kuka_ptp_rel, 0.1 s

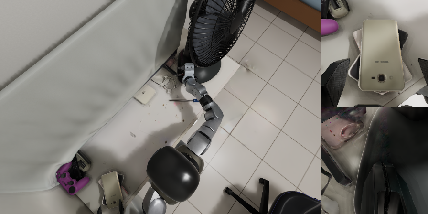R joints -5 -59 -17 13 78 30 -29, 293 -458 33, 65 -54 -54, -67 -74 -7, 0. L joints 60 42 72 -29 -47 25 -71, 113 288 107, 67 -42 -61, -53 -85 1, 82. Camera 86 -10 884, 18 -21 -96, -76 -65 0

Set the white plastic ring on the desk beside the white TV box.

R: PTP_REL {A1 -0.69, A2 -0.17, A3 0.10, A4 0.80, A5 0.14, A6 0.73, A7 0.02}
L: GRIP(82.2)
